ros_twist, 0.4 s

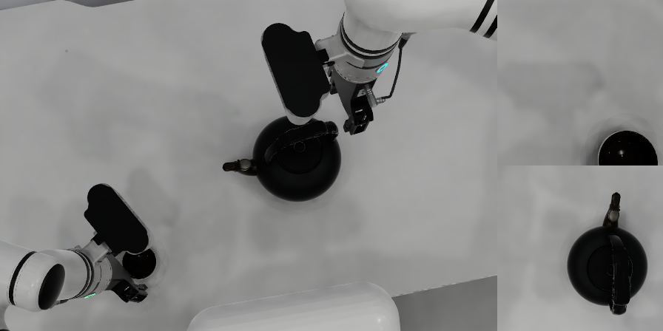R 365 -136 227, 0 0 -100, 99 13 0, 48. L 234 198 27, 9 -15 -99, -86 -50 0, 62. Camera 97 37 1018, 26 -5 -96, -18 -98 0

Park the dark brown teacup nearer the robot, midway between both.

right_twist: {linear: {x: 0.000, y: 0.000, z: 0.000}, angular: {x: 0.00, y: 0.00, z: 0.00}}
right_gripper: {position: 0.047}
left_twist: {linear: {x: 0.020, y: -0.036, z: -0.012}, angular: {x: 0.00, y: 0.00, z: 0.00}}
left_gripper: {position: 0.060}
